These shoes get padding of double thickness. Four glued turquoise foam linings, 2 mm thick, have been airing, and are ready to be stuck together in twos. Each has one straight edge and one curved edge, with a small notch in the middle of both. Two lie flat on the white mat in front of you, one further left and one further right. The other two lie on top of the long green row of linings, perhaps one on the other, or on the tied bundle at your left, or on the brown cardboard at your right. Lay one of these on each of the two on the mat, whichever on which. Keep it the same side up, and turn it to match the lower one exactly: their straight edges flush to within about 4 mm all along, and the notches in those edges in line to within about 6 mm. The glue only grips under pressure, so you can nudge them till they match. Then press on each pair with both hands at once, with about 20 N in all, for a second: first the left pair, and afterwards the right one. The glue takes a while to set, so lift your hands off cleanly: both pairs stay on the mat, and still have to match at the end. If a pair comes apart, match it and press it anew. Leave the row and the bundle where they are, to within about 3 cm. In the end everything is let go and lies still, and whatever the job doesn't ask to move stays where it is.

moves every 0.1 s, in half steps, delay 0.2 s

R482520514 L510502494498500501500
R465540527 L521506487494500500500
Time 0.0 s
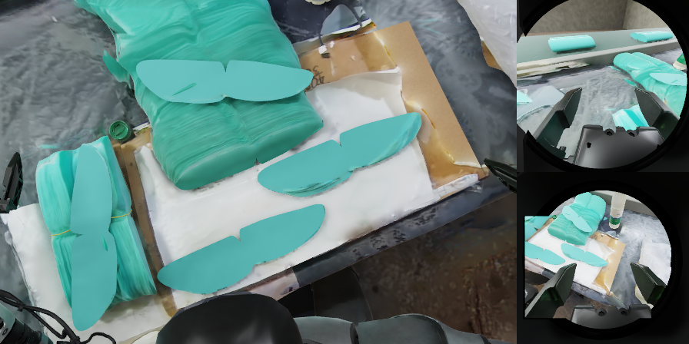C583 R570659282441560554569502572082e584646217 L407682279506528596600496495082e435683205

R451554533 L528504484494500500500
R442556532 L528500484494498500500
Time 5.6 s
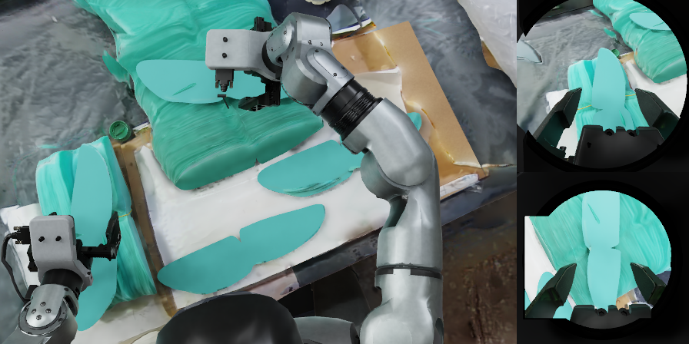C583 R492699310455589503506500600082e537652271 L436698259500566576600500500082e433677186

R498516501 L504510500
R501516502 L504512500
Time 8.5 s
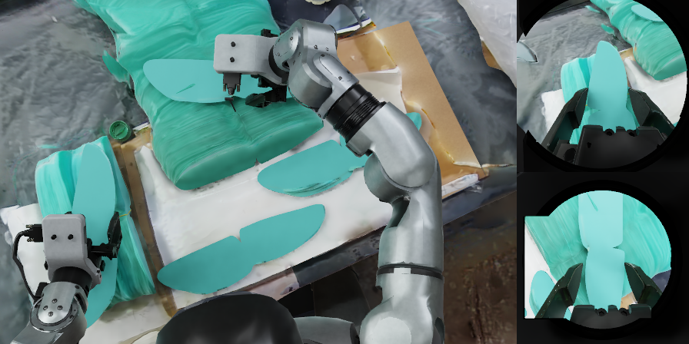C583 R497701309456590502507501600062e541653271 L443697260506566575600502491062e432677188

R532456489500482504490 L575482511502548495490
R537466490500480504490 L578488512502546495490e483480526
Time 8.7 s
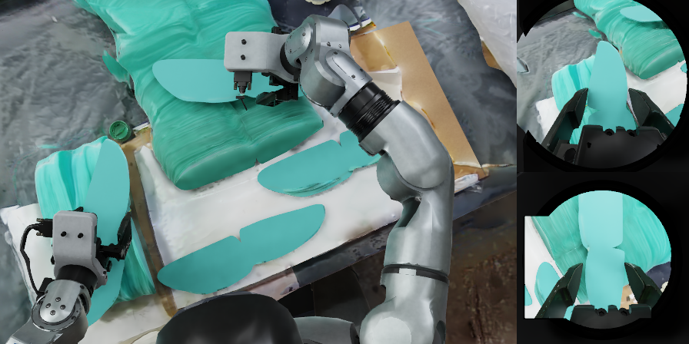C583 R500698309457590500505502600062e543652270 L447696261514566574598501481062e431676190

R539470491500480504490 L580492511502546495490e482480531
R541476490500482504490 L588496510501548493490
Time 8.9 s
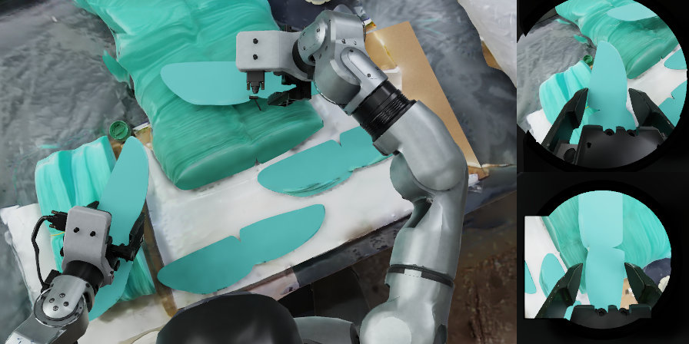C583 R504697308457590497500503600062e546651270 L452695262523566572595501469062e429674192

R542478492500482504490 L591496511503548492490
R544482491500484504490 L594500510501548493490
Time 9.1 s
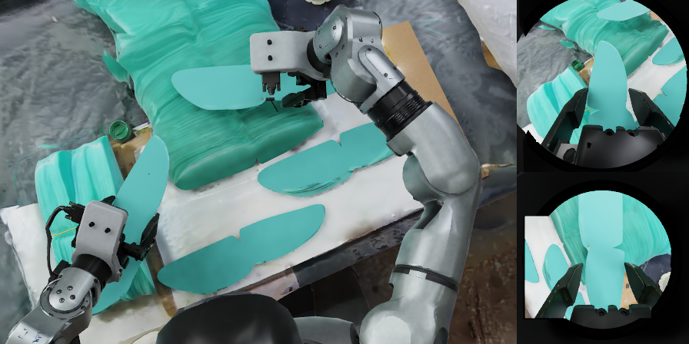C583 R508696307457590494496505600062e550650269 L458695263533566568590500457062e428673195

R543480494501484504490 L596504509500546494490
R543480496502488506490 L595504507500544494490
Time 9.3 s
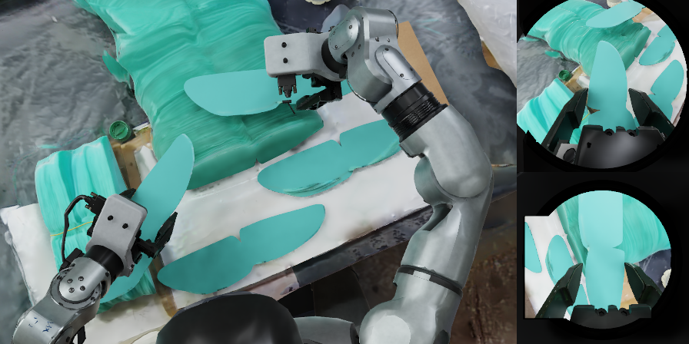C583 R512696305457590490491507599062e552650268 L465695264542565564583500445062e428673200

R536480498504488505490 L587508502498540494490
R528482500504490505490e517480493 L572508501497534497490
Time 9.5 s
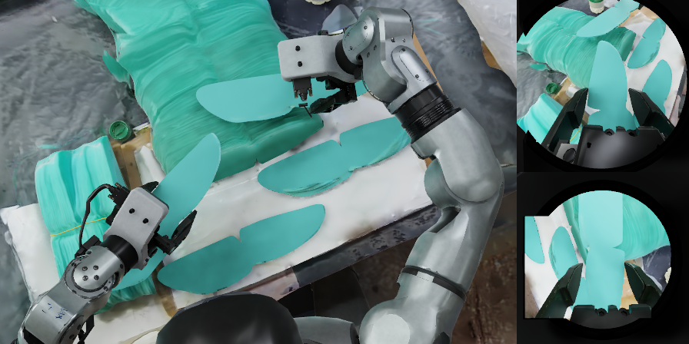C583 R518696304458590488487508599062e555650267 L475695265552564557574499433062e428674207

R518482501504492505490e511480496 L559504502499528496490
R515486500502494506490 L550502501499522496490
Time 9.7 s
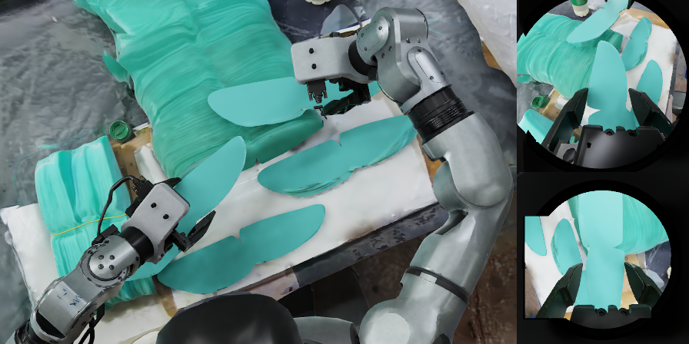C583 R520696303458590487485507599062e557649266 L479695266556564552569499428062e429675210

R512488502502494506490 L543498500500518496490
R510484504502496506490 L538494502501516497490
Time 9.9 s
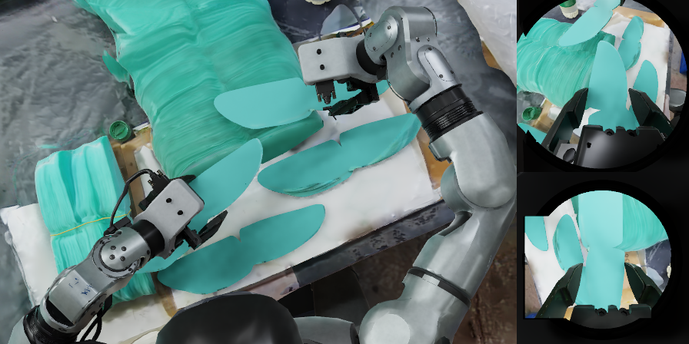C583 R522696303458590486484508598062e557648266 L482697266559565548565498424062e430676214

R508484503 L530494501501514497490
R506484504 L529492501503512497490
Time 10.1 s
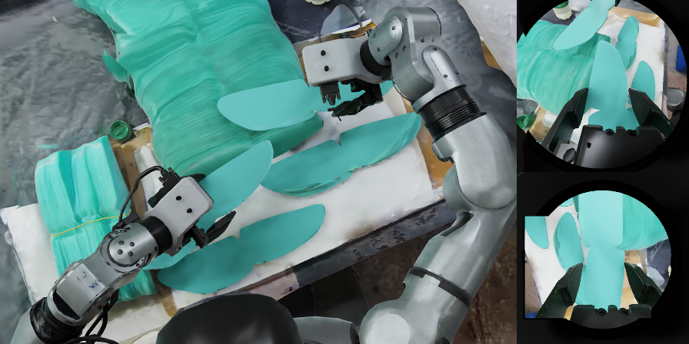C583 R523696303458590485482508598062e558648266 L485697266561565546561498421062e431676216

R506484504 L526492500502510495490
R506484504504498505490 L527488502502510495490
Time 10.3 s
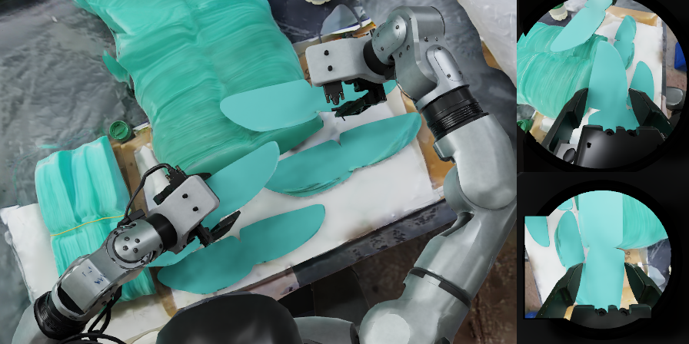C583 R524696303458590485482508598062e558648265 L487697266561565544560498420062e432676217

R506484504504498505490e504480499 L525488503502512495490
R503484503504496505490e502480499 L524490501503512497490
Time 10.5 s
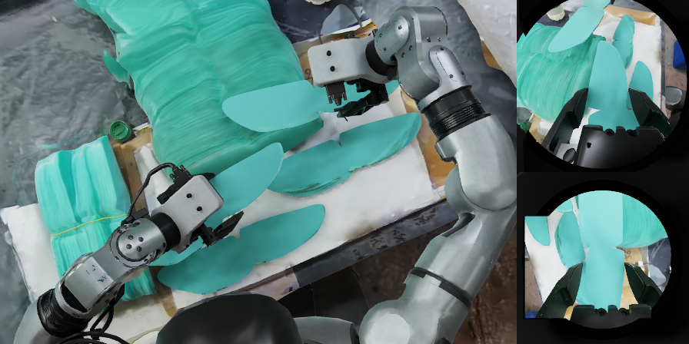C583 R525696303458590485482508598062e558648265 L488697266562565543559497419062e432676218

R501486504 L520490501503508497490
R497490503 L518486501505506496490
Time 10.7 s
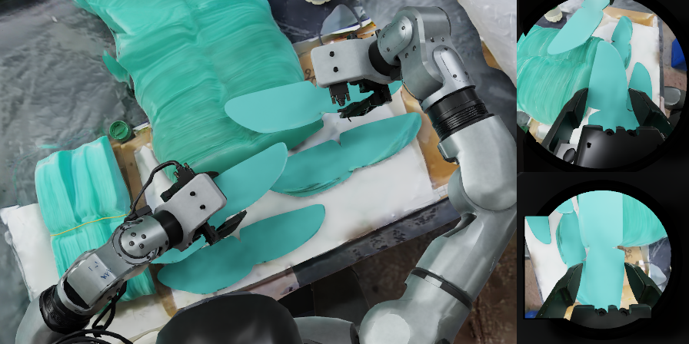C583 R526695303458590485481508598062e559647265 L488698266563566542557497418062e433676219

R497486508 L513486501505506496490
R495484509504500505490 L513486499505506496490
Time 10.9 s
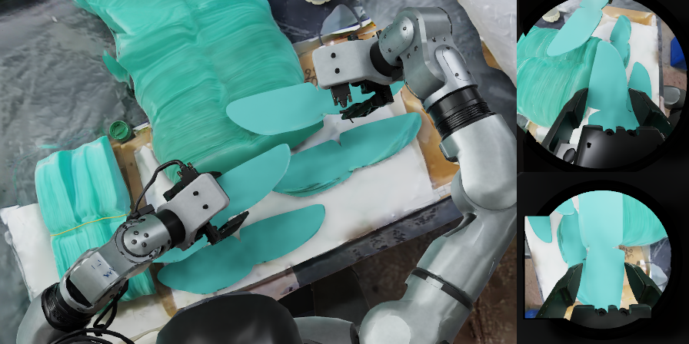C583 R526696302459590483480509598062e559646265 L489698266563565541557497418062e433676219

R495484509504500505490 L513486499505506496490
R496486506 L513486501504506494490
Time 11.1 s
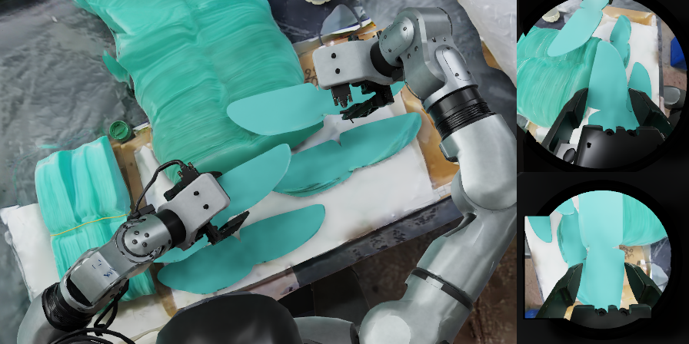C583 R526695302458589484480508598062e559646265 L489698266563566542557497418062e433676219

R497490503 L511488500503504497490
R497494503 L506494500
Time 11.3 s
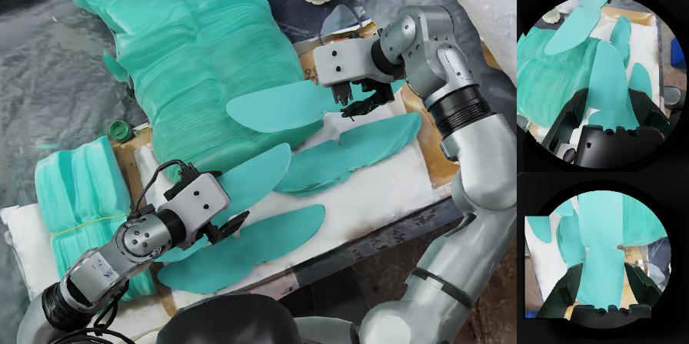C583 R526694303457589485480507598062e559646265 L490697267565564541556498417062e433676220

R498496501 L502498499
hold
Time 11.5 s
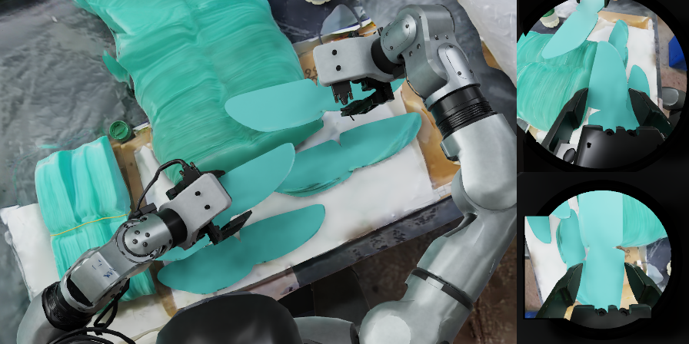C583 R525694303457589485480507598062e559646265 L491696267565564541555498417062e433676220

hold
hold
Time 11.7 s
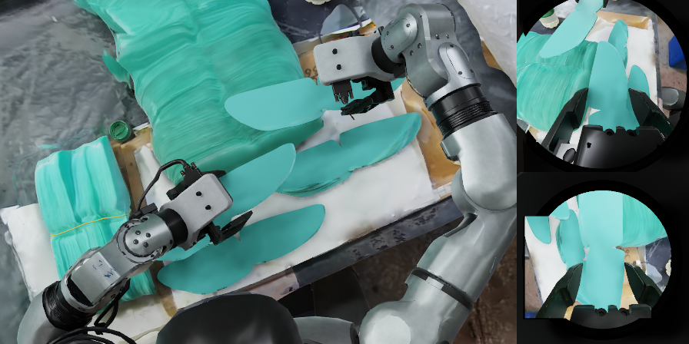C583 R526694303457589486481506598062e559646265 L491696267565564541555498417062e433676220

R516500474500496500490 L517500483499506498490
R531500449500492500490 L533502465499510498490
R532502446500490500490 L536504462500512500490
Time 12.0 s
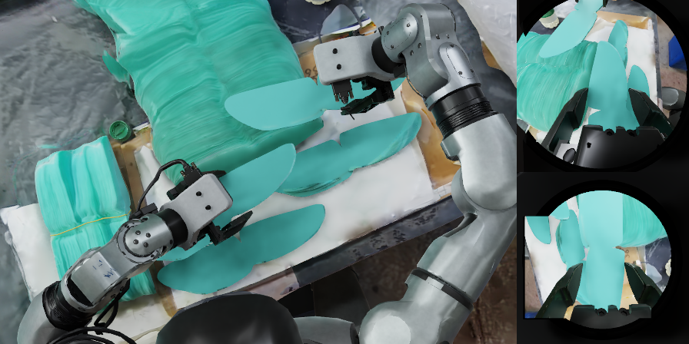C583 R526694302457589485480507598062e561645264 L491696266566563541554498416062e433677220

R523508439498482501490 L536514455498514501490
R526512436499478503490 L536522451498518501490
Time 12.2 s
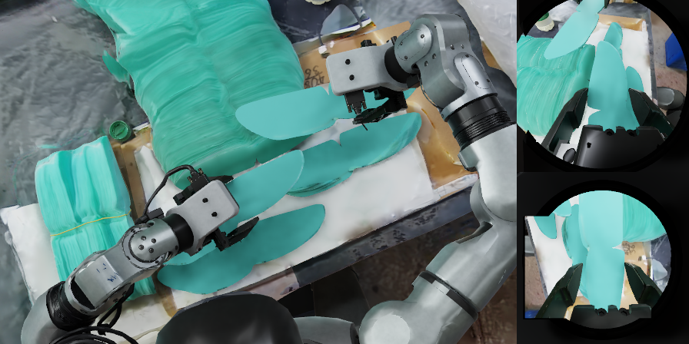C583 R531694296458589484478507597062e566643260 L495696262568563538551498414062e434678220

R527512444501480502490 L532520457498516501490e500502496
R514534455499480503490 L527530461500514500490e494502485
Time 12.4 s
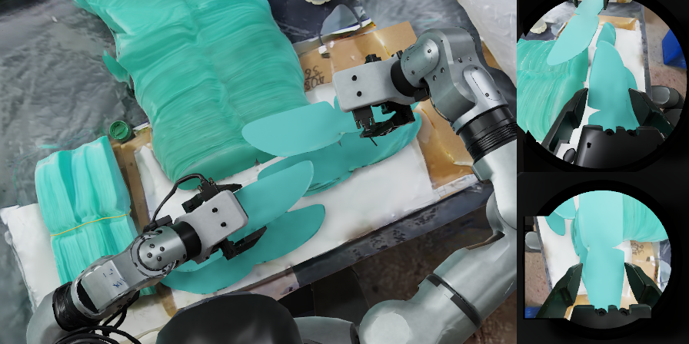C583 R534694292459589482474507596062e568642257 L498697259569563535547497412062e435679220

R511556468499484503490 L522542459498512501490
R514554475498490501490 L518538465500510500490
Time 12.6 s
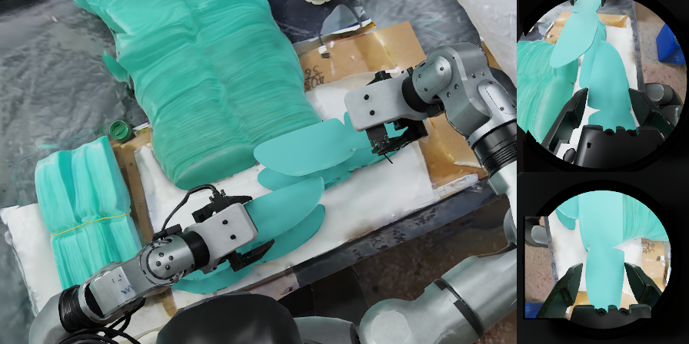C583 R535697287459589479467507594062e570642255 L500700255571563532543497410062e435679218

R508550488500494500490 L508534477500508500490
R504548499 L500532485
